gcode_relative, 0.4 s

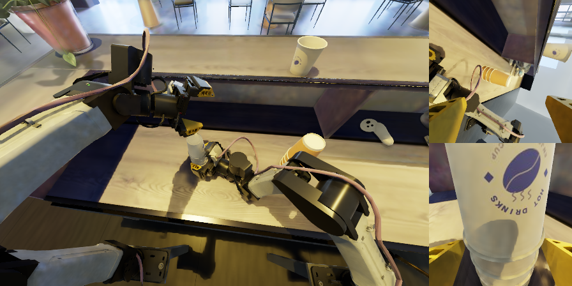R 358 150 44, 44 90 -8, 90 -44 -1, 93. L 375 113 278, 37 -80 -47, 32 -37 87, 94. Camera 81 50 567, 54 7 -84, 8 -100 -4

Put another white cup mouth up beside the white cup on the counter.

T1 G91 G1 X-0.4 Y0.4 Z0.0 A0.0 B0.0 C0.0 S94.0
T2 G91 G1 X-6.1 Y39.2 Z-24.7 A-9.0 B19.9 C6.2 S94.0
